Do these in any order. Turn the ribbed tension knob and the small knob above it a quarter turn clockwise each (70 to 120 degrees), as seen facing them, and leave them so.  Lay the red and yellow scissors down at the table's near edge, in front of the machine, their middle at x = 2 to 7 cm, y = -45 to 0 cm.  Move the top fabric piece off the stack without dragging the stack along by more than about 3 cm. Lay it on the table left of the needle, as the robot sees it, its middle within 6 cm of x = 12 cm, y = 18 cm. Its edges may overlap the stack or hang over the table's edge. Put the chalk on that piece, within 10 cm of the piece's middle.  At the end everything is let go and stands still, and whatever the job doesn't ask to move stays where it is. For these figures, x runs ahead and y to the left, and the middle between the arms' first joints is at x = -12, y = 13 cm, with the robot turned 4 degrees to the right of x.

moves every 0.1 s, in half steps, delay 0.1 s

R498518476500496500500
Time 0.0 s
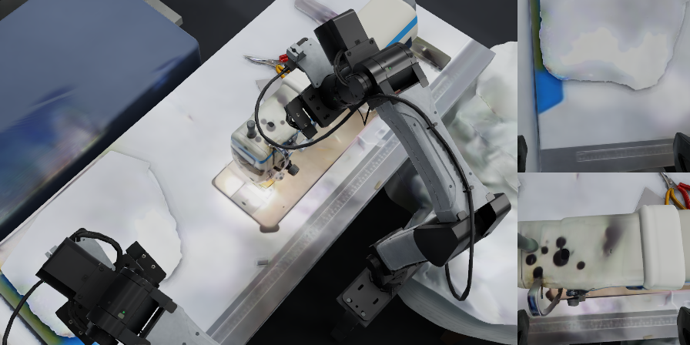C565 R518712379462586534570502572098 L439715295468590529571502571098

R496534453501490499500
R493558415503484497500
R491564394506480500500
R487572393506478500491
R486578406506478500491
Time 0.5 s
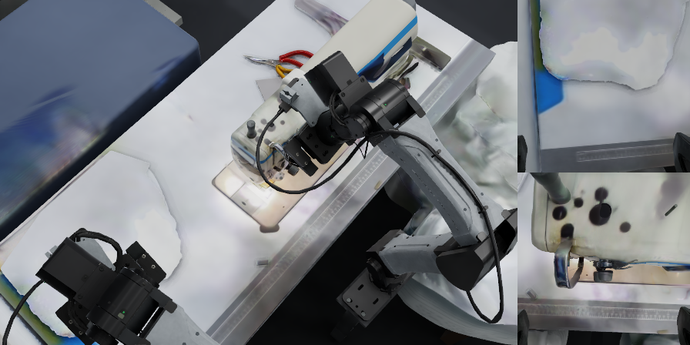C565 R517726361461588527558501581094 L439715295468590529571502571098

R479584422504474498472
R474590428504468498477
R470592432503464500465
R466594434503462500477
R463590439501460501472
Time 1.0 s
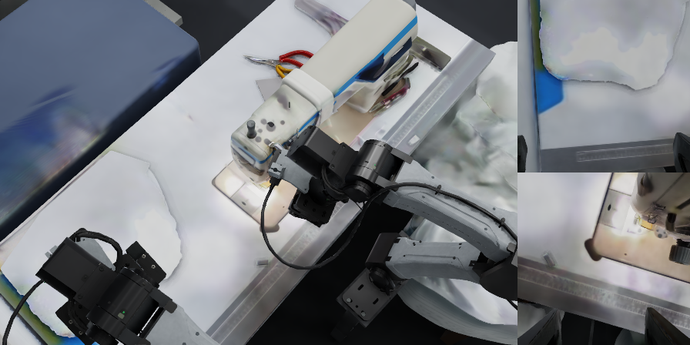C565 R513748342461591515534499594044 L439715295468590529571502571098

R461584445503458503484
R451586450502448504492
R444594449500436506500
R444582457497438506500
R447564463498442509500
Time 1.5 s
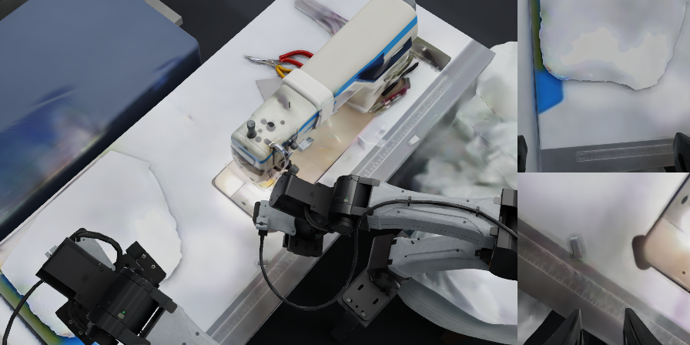C565 R508769332464593501503500600029 L439715295468590529571502571098

R455528475498458511500
R467504483499472513500
R480496487499484510500
R492498488497490506500
R498500487496492502500
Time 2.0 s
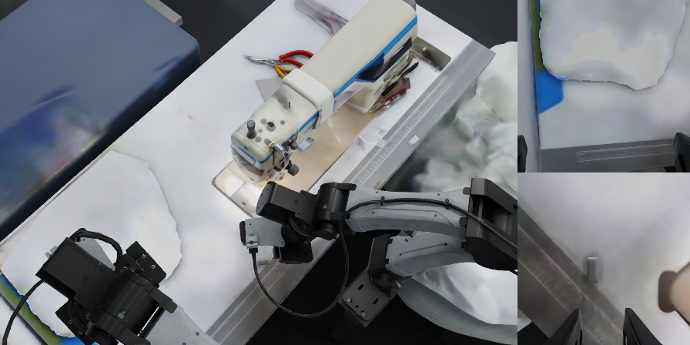C565 R502773330460592496488499599029 L439715295468590529571502571098

R501500487496494502500
R501502490
R502502491
R501500496
hold
